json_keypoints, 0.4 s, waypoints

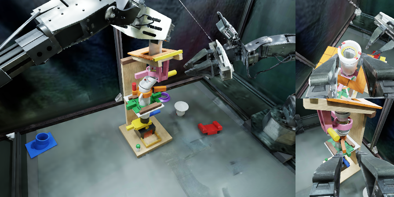R 187 -140 289, 40 87 -31, 91 -42 0, 22. L 223 -44 401, 46 -72 -52, -84 -54 0, 35. Camera -225 189 633, 67 -32 -67, -42 -91 1
{"right": {"points": [139.5, -243.7, 325.5, 168.0, -131.1, 288.6, 205.9, -148.4, 288.6]}, "left": {"points": [168.4, 41.8, 463.7, 200.0, -59.3, 400.8, 246.8, -29.5, 400.9]}}

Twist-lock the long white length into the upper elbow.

{"right": {"points": [139.9, -243.6, 326.2, 167.5, -130.9, 288.8, 206.4, -148.7, 288.3]}, "left": {"points": [173.2, 41.1, 460.2, 217.4, -50.6, 396.0, 234.5, -40.2, 395.9]}}
